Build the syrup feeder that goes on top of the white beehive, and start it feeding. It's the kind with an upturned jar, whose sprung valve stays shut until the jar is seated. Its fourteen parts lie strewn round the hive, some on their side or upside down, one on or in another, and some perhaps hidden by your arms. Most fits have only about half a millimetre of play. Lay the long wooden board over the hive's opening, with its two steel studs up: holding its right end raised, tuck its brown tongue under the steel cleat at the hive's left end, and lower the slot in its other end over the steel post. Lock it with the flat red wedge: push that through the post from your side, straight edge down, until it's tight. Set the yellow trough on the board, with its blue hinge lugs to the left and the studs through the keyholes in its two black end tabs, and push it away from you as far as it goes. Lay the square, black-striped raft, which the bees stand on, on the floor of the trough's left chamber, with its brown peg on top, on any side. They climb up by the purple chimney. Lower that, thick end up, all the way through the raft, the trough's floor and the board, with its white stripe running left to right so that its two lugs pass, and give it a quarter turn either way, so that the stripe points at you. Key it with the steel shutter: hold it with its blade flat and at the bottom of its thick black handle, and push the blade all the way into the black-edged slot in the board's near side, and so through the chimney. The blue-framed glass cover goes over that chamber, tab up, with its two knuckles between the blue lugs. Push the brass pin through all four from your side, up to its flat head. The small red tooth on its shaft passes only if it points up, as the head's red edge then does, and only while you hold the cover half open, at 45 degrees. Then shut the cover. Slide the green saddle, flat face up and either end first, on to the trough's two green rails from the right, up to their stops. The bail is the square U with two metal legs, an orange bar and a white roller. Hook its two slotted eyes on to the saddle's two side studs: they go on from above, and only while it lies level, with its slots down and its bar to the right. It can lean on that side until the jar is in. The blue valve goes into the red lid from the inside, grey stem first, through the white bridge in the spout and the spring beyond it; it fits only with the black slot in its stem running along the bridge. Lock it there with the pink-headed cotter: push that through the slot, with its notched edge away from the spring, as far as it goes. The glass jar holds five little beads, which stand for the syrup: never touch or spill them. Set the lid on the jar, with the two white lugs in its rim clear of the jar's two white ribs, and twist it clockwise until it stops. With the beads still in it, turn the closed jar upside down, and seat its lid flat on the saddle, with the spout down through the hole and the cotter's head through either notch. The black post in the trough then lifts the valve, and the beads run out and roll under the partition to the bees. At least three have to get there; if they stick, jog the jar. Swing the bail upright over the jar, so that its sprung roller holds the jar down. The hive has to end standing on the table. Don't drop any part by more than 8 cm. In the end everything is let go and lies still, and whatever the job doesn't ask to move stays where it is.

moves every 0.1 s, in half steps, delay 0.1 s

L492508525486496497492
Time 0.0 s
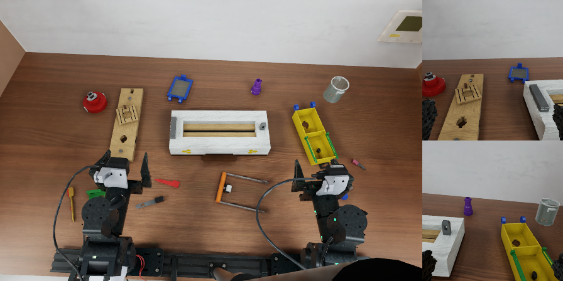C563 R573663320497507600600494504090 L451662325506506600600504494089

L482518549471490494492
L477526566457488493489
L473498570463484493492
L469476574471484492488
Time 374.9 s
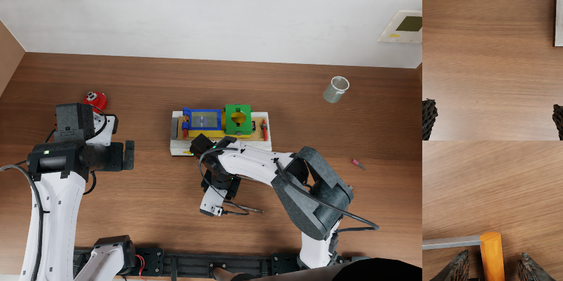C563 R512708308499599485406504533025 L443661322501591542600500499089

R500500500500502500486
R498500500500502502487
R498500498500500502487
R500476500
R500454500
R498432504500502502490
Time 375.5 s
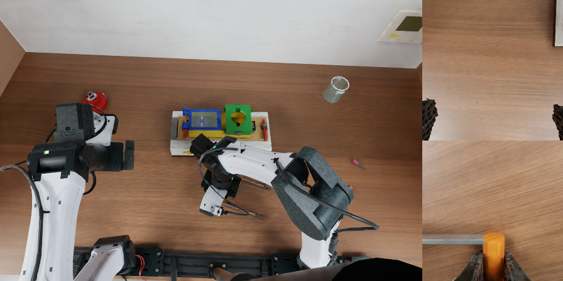C563 R513708307500599484406505534014 L443661322501591542600500499089

R489410513505502508490
R478420524511502513490
R480440524511502513490
R487462517507502510490
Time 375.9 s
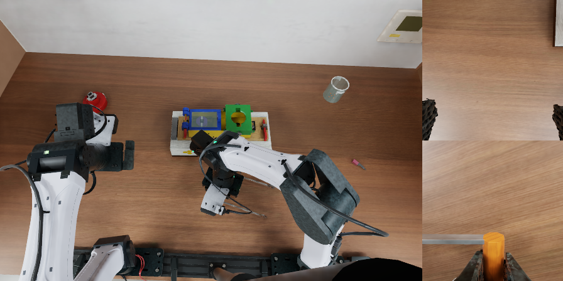C563 R514702306502598482406508534014 L443661322501591542600500499089

R489468515507502508490
R489468515507502508490
R489468515507502508490
R489470513507500508490
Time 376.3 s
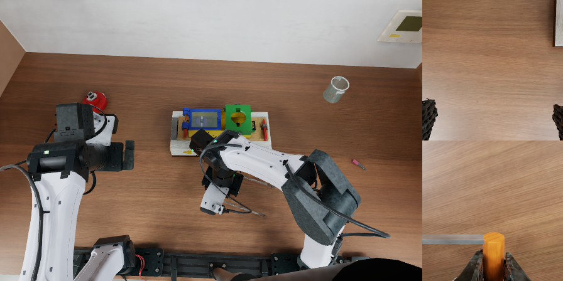C563 R513700307501598483406507535014 L443661322501591542600500499089

R493480509504500506490
R496490504
hold
hold
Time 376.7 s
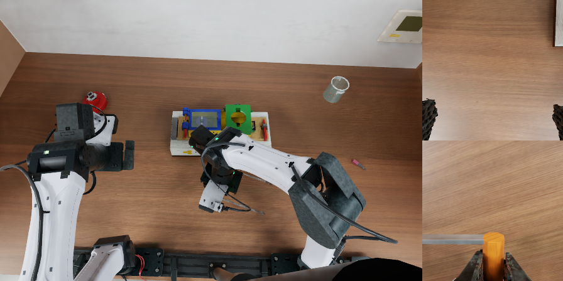C563 R512697308498599485406503535014 L443661322501591542600500499089

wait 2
R509480511500516500490
R520458525500532502490
R525446536502548504490
R525442542504554504490
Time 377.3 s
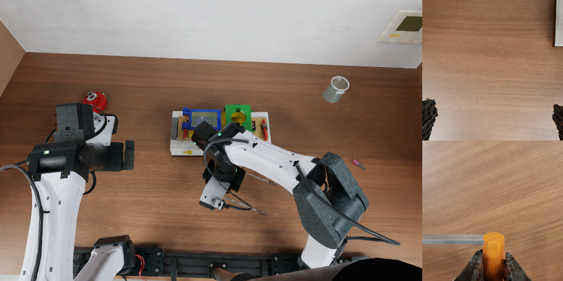C563 R514693310497599484410504542014 L443661322501591542600500499089

R525450538502556504490
R527456538500556504490
R527458538500558502490
R527458538500558502490
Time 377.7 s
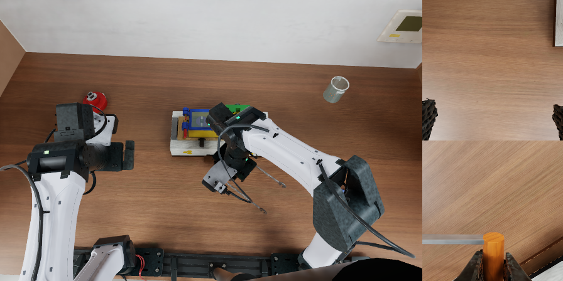C563 R519684316491599488425502566014 L443661322501591542600500499089

R525460536502558504490
R527462536502558504490
R527464536500558504490
R527464538500558504490
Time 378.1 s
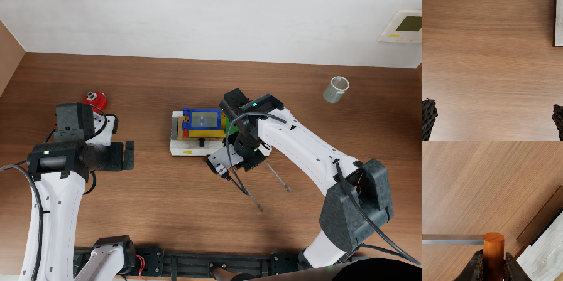C563 R523678322487599492446500584014 L443661322501591542600500499089

R527468538500558504490
R527468536500558504490
R527468536500558504490
R529468538500558504490
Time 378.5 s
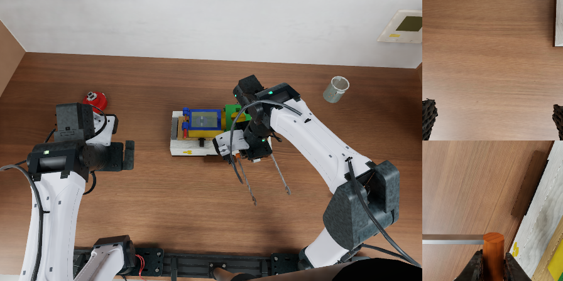C563 R527673328485599496469499595014 L443661322501591542600500499089

R529470538500558504490
R529474538500558504490
R529478538498560504490
R529480538498560502490
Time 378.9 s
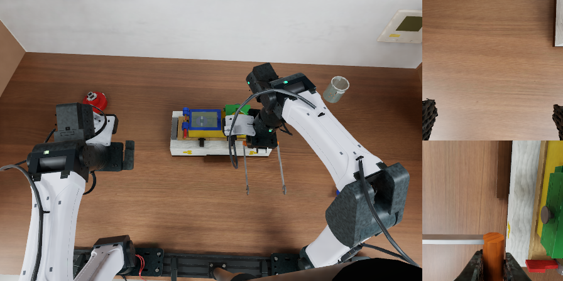C563 R532667335482598503501497600014 L443661322501591542600500499089

R529482540498560502490
R531488540498560502490
R533496542496560500490
R535500542496560500490
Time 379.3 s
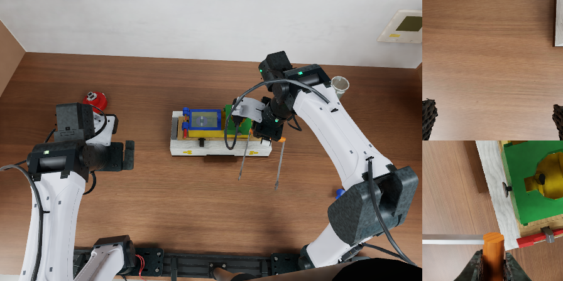C563 R536662340481598509526496597014 L443661322501591542600500499089

R535504544496560500490
R537508545494560498490
R536512548494560498490
R538514547494560498490
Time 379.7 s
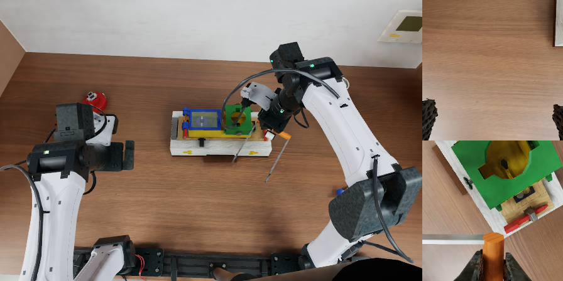C563 R541659346482597515555497583014 L443661322501591542600500499089

R537514545494562498490
R540514547496562500490
R539516545496562500490
R540518547496562500490
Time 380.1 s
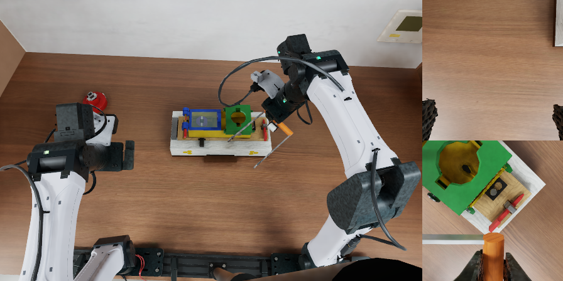C563 R546658352485597519576499564014 L443661322501591542600500499089

R540520549496562498490
R540522549496562498490
R540526549496562498490
R542528547496562500490
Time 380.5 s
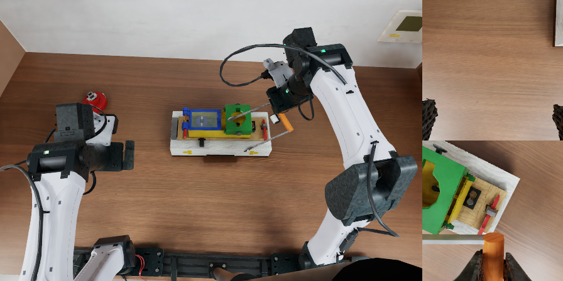C563 R551657358490597523592500540014 L443661322501591542600500499089

R541534545496560500490
R539536543498556500490
R533536540498546498490
R524538530498532496490
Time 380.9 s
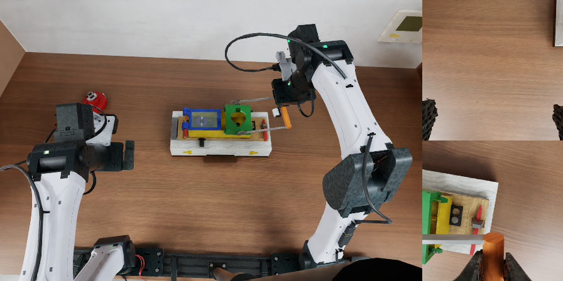C563 R555659362494597524599502517014 L443661322501591542600500499089

R518540523498522496490
R515542517498514496490
R515548511496512494490
R516556505492510495490
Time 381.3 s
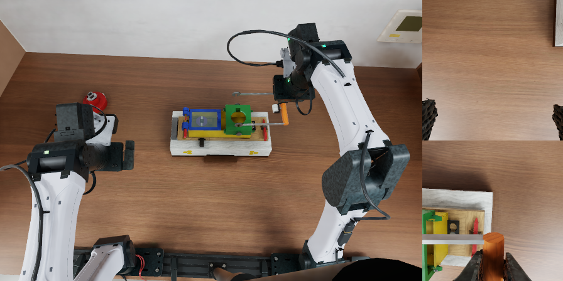C563 R556660366496596527600503505014 L443661322501591542600500499089

R516556503492508495490
R516552503492508495490
R516546501492506495490
R514540501494506494490
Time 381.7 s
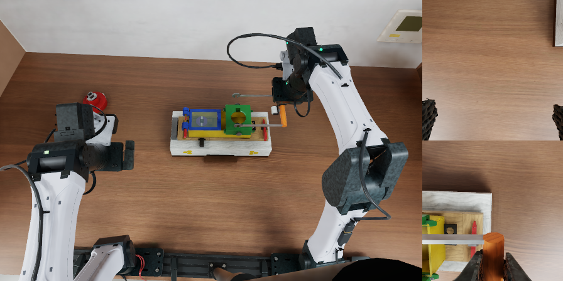C563 R556663366496596527600503503014 L443661322501591542600500499089

R514538501494506494490
R514536501494506494490
R514534501494504494490
R512530501494504494490
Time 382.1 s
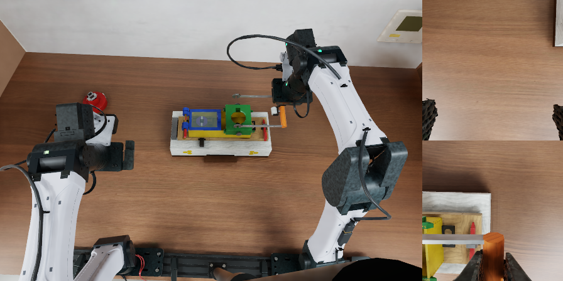C563 R556665366497596526600503502014 L443661322501591542600500499089

R508524501494502496490
R504516500
R502508500
hold
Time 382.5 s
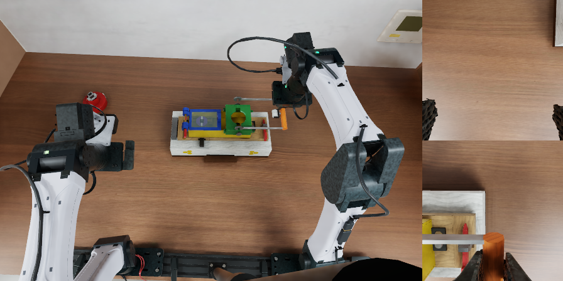C563 R558668366499597524600501501014 L443661322501591542600500499089

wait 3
L521502511508514495500
R500502500498500500490 L540504521515528489500
R500504500496500500490 L556510526519540485500
L570524519515548481500
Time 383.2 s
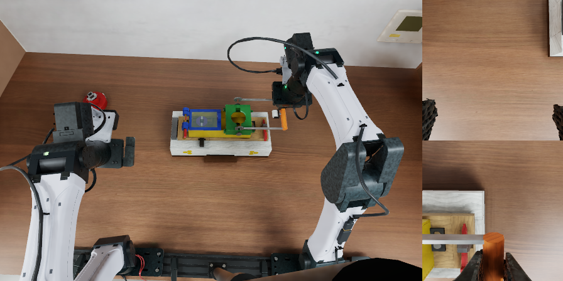C563 R558669366499597523600501501014 L444659326504587549600499495089

R500498500496500502490 L578530518515552481500
R498490502496500502490 L580528518515554479500
R498486504 L581528516515556479500
R497482508 L581528514515556479500
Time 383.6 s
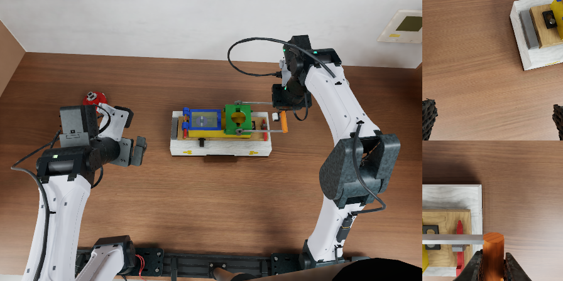C563 R559671365500598518600500500014 L453660332522579557596494472089

R496484506 L583532514515556479500
R496486504 L581532512515556479500
R496490502 L581530510513556479500
R498492502 L581530508513558479500
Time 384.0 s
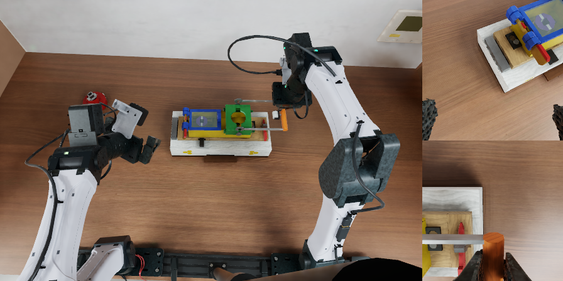C563 R558670366500598519600500500014 L462661338542569559586492449089

R498496500 L581530508515558479500
L581528506517558479500
L581528504517556479500
L580526502515556479500
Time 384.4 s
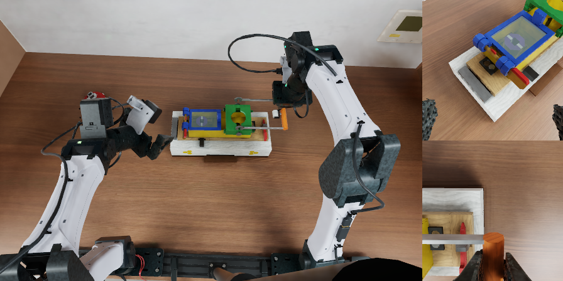C563 R558669366499598520600501500014 L471662343559560555572493431089

L559524490507542483500
L553520490507540483500
L550512496511538483500
L550514498511536483500
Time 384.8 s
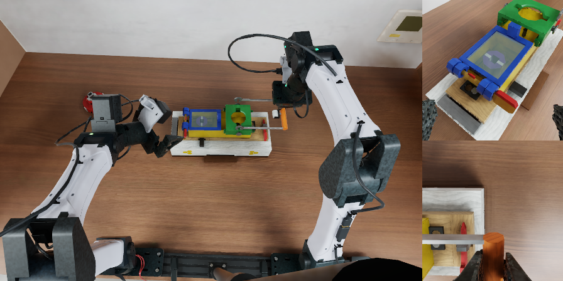C563 R558669366499598520600501500014 L480665346574550545554495416089

L538506495507528487500
L534498494507526489500
L532498498509524489500
L532496502509524489500
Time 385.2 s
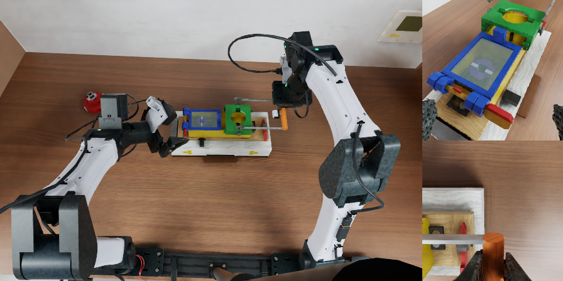C563 R558669366499598520600501500014 L484667347581545538544496410089

L530496502509522489500
L530492504509522489500
L528494504509522489500
L526494502509520489500
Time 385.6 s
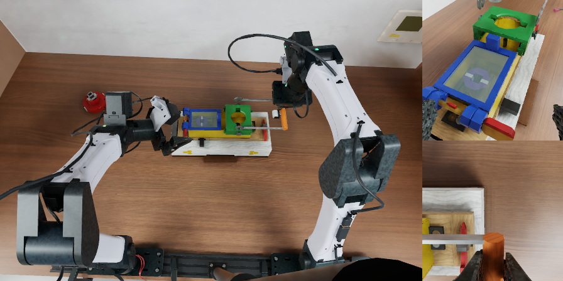C563 R558669366499598520600501500014 L487668348585542533537498407089

L520494499507514491500
L516492495504512494500
L514494495502510494500
L512494495502508494500
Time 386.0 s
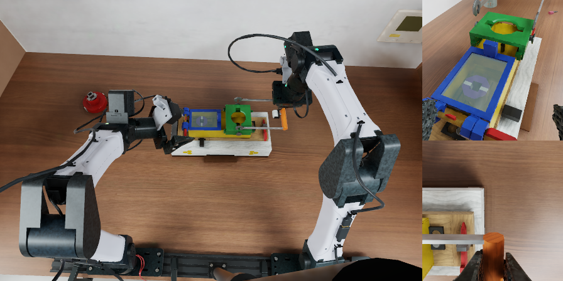C563 R558669366499598520600501500014 L489668349587539531533501406089

L512496495500508494500
L510498495500506496500
L506498498
hold
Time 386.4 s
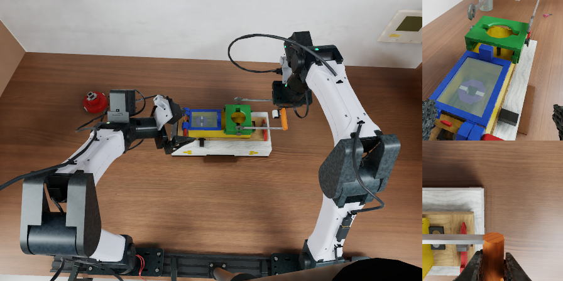C563 R558669366499598520600501500014 L490667349588538528531500405089

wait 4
R500502500
R500502498
R500504498
R500504498498500502490
R500506498
R500506498
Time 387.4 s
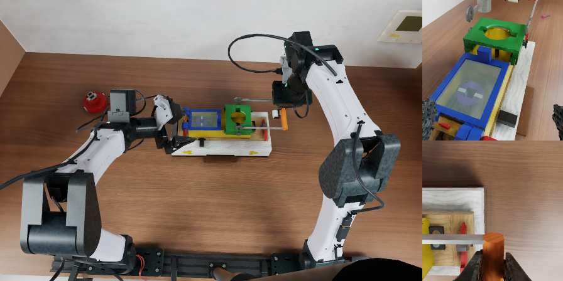C563 R558669366499598520600501500014 L490667348589537528530500405089

R498508498
R498510498
R498512498
R498514498
R498514498
R498514496
R498514496
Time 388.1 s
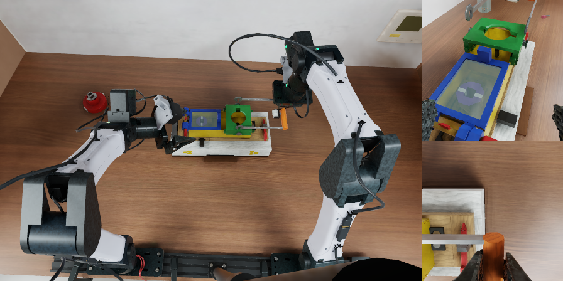C563 R558669367498598520600502500014 L490667348589537528530500405089

R500514496
R500510496
R498508498
R500504498
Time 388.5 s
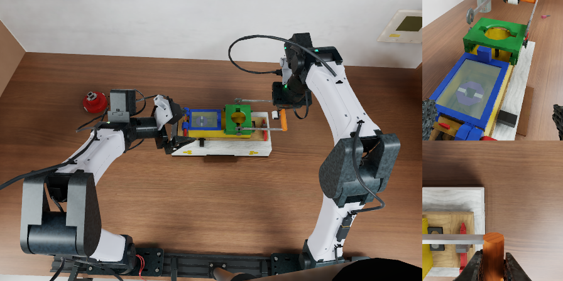C563 R558670366498598519600502500014 L490667348589537528530500405089

hold
hold
hold
hold
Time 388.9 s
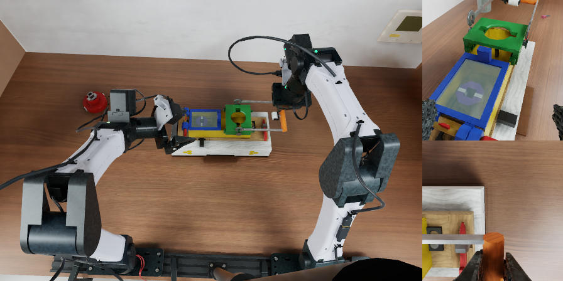C563 R558671366498598519600502500014 L490667348589537528530500405089

R498498502
hold
R496500504
R496500504502498498490
R496500504
R496502504500498498490
R498504502496498498490
R500506504494500498490
R500502504
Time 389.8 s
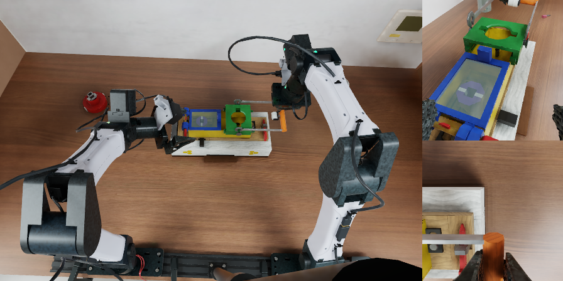C563 R558671366498598518600502500014 L490667349589537528530500405089

R500494506498500498490
R500490506498500498490
R500492506496500500490
R500494506
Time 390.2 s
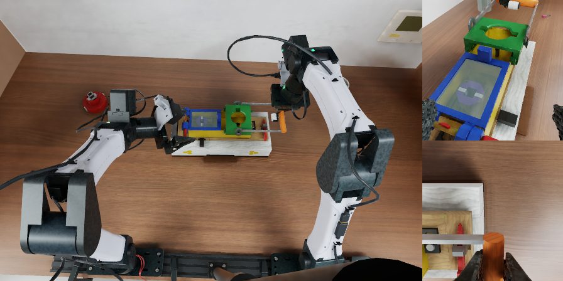C563 R558673366498599514600502500014 L490667349589537528530500405089

R500496504
R500496504
R500496504500498500490
R500500504
R500502504
R498504504
R498506504
R498508504
R498512502
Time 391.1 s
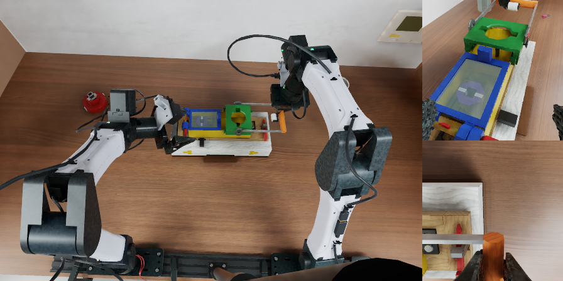C563 R558674366499599513600501500014 L490667349589537528530500405089

R498514502
R498516498
R498514498
R498514498
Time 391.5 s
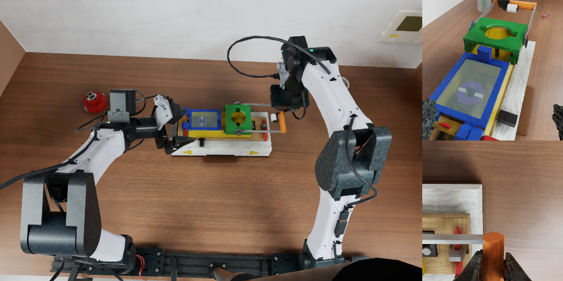C563 R558675367499599513600501501014 L490667349589537528530500405089

R498512498
R498512498
R498508498
R498506498
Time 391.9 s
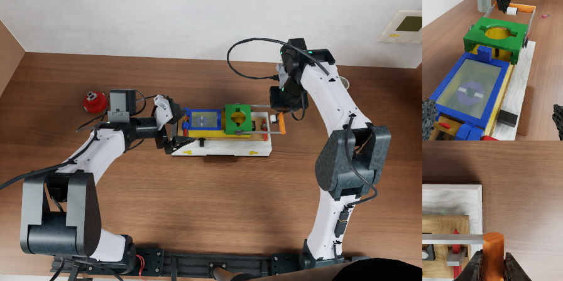C563 R558677367499599513600501501014 L490667349589537528530500405089

R498504498
R498504498
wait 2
R498510500500502506490
R498516500501502512490
R498520500501502516490
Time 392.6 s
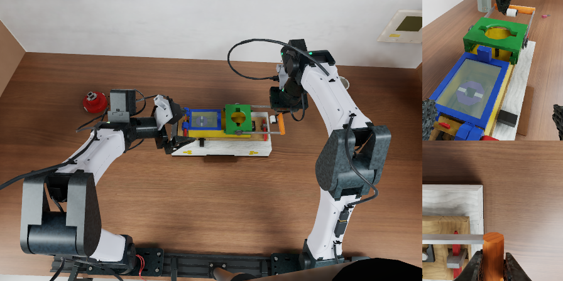C563 R558678367496599513600504501014 L490667349589537528530500405089

R498516498501502516490
R500512498501502516490
R500512498501502516490
R498510498501502514490
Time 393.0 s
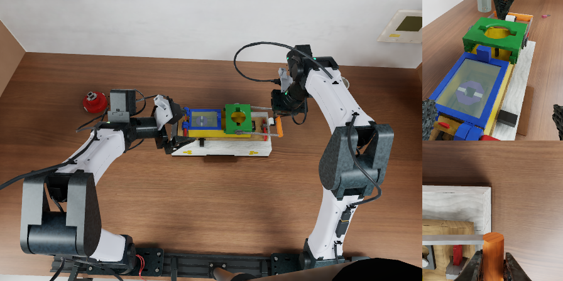C563 R557682367485598512599515501014 L490667349589537528530500405089

R498510498501502514490
R500504498503502510490
R498504498503502510490
R500506498501502510490
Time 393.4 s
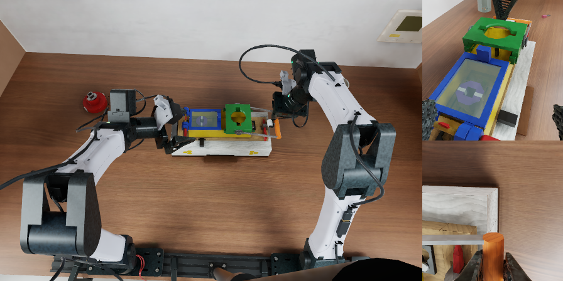C563 R557685367476596512597524500014 L490667349589537528530500405089

R502502498501502508490
hold
hold
R500496498
